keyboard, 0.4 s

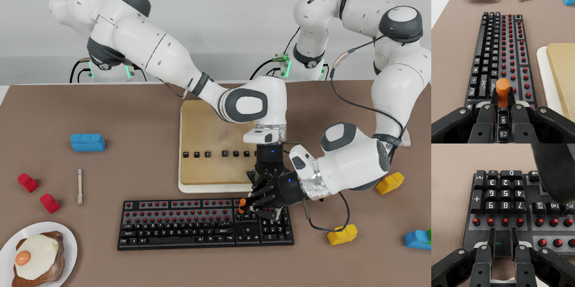R 170 847 415, 2 67 -75, -100 -1 -4, 22. L 92 773 364, -78 62 -4, -4 1 100, 14. Camera 876, 2 81 59, 100 -2 0

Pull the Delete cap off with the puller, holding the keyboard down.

R> f1 L> d1 r2 s1 x14
